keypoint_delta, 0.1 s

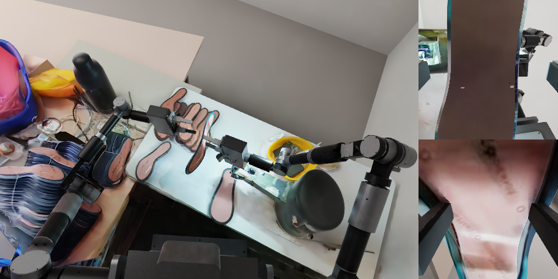R 11 1043 436, -87 18 45, -17 -98 8, 50. L -52 1056 502, 94 -17 -29, -16 -98 6, 77. Camera 1356, 2 92 39, 100 -2 0

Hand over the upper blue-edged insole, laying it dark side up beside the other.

R500500500498490501502510499 L525495492498495496501504495
